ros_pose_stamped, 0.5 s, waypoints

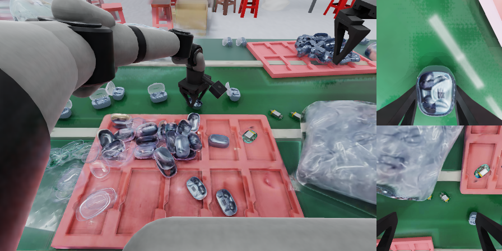R 409 -272 290, 0 -1 -100, 0 100 -1, 89. L 591 41 34, 0 0 -100, -79 61 0, 40. Base. Camera 64 60 455, 70 0 -72, 1 -100 0
right_pose: {position: {x: 0.4092, y: -0.2718, z: 0.2902}, orientation: {x: -0.001, y: 1.000, z: -0.003, w: 0.001}}
right_gripper: {position: 0.0892}
left_pose: {position: {x: 0.5912, y: 0.0410, z: 0.0342}, orientation: {x: 0.439, y: -0.898, z: -0.002, w: 0.001}}
left_gripper: {position: 0.0400}
base: {forward: 0.0000, left: 0.0000, turn_left: 0.000}

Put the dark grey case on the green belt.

right_pose: {position: {x: 0.4094, y: -0.2719, z: 0.2901}, orientation: {x: -0.001, y: 1.000, z: -0.003, w: 0.001}}
right_gripper: {position: 0.0891}
left_pose: {position: {x: 0.5928, y: 0.0420, z: 0.0321}, orientation: {x: 0.439, y: -0.898, z: 0.000, w: -0.002}}
left_gripper: {position: 0.0353}
base: {forward: -0.0002, left: 0.0001, turn_left: 0.000}
